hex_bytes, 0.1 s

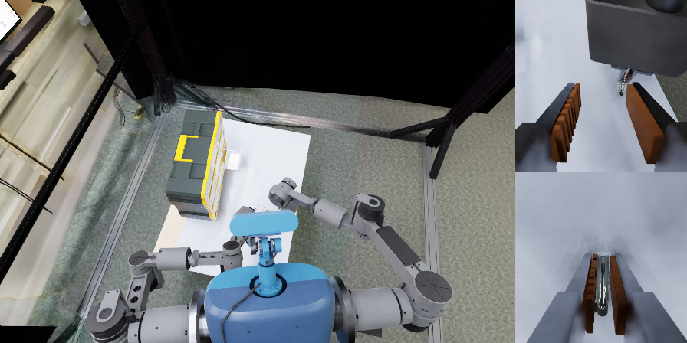R 93 1266 447, -4 100 3, 77 5 -64, 8. L 6 1113 384, 34 67 66, 89 0 -46, 28. Camera 1284, -1 89 45, 100 1 0

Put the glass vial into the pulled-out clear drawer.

7EC8137417DC7707E1F907C787987178D8E485096C
